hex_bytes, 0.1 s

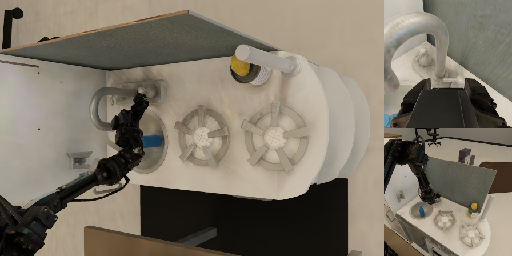R -606 669 39, -51 56 65, 75 -9 66, 55. Camera 748, -56 83 -1, 83 56 0

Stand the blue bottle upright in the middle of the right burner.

7C07907A17B17AA87B009
